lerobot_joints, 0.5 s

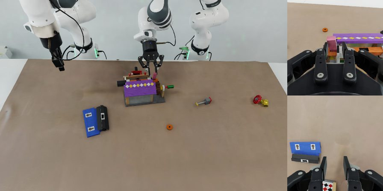R joints 30 -24 -23 -129 -10 111 86, 457 -376 253, 6 0 -100, -96 -28 -6, 34. L joints 15 -31 -72 -144 59 151 -116, 407 44 161, 86 11 -50, 13 -99 0, 33. Camera 1073 -34 853, -60 3 -80, 2 100 3
{"right_j1.pos": 29.8, "right_j2.pos": -23.6, "right_j3.pos": -23.4, "right_j4.pos": -129.1, "right_j5.pos": -9.5, "right_j6.pos": 110.6, "right_j7.pos": 86.2, "right_grip.pos": 38, "left_j1.pos": 14.7, "left_j2.pos": -30.6, "left_j3.pos": -71.8, "left_j4.pos": -144.1, "left_j5.pos": 59.3, "left_j6.pos": 151.4, "left_j7.pos": -115.9, "left_grip.pos": 38}

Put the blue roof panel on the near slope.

{"right_j1.pos": 35.1, "right_j2.pos": -16.7, "right_j3.pos": -23.1, "right_j4.pos": -128.6, "right_j5.pos": -12.8, "right_j6.pos": 118.3, "right_j7.pos": 69.4, "right_grip.pos": 38, "left_j1.pos": -10.0, "left_j2.pos": -34.3, "left_j3.pos": -46.8, "left_j4.pos": -149.6, "left_j5.pos": 40.2, "left_j6.pos": 147.0, "left_j7.pos": -101.6, "left_grip.pos": 38}
